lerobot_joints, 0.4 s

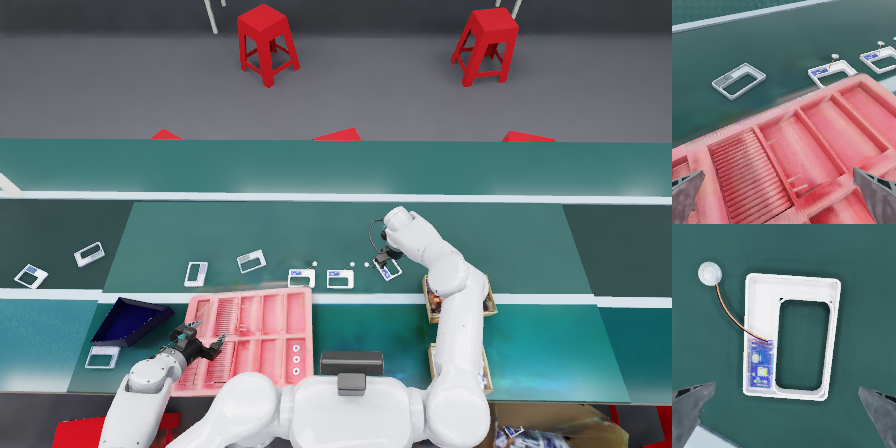R joints 2 -77 -50 -48 111 55 16, 533 -155 62, 1 1 -100, 54 -84 0, 79. L joints 13 43 26 -121 -59 -3 -27, 248 399 177, 74 -31 -60, -39 -92 -1, 83. Camera -97 19 1319, 53 2 -85, 2 -100 -1
{"right_j1.pos": 1.8, "right_j2.pos": -76.8, "right_j3.pos": -49.9, "right_j4.pos": -48.1, "right_j5.pos": 111.1, "right_j6.pos": 55.1, "right_j7.pos": 15.6, "right_grip.pos": 96, "left_j1.pos": 12.9, "left_j2.pos": 42.7, "left_j3.pos": 25.5, "left_j4.pos": -120.5, "left_j5.pos": -59.1, "left_j6.pos": -2.9, "left_j7.pos": -27.2, "left_grip.pos": 100}

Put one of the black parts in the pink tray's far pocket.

{"right_j1.pos": 21.5, "right_j2.pos": -57.9, "right_j3.pos": -64.4, "right_j4.pos": -75.8, "right_j5.pos": 88.5, "right_j6.pos": 29.2, "right_j7.pos": 30.7, "right_grip.pos": 50, "left_j1.pos": 12.9, "left_j2.pos": 42.7, "left_j3.pos": 25.5, "left_j4.pos": -120.5, "left_j5.pos": -59.1, "left_j6.pos": -2.9, "left_j7.pos": -27.2, "left_grip.pos": 100}
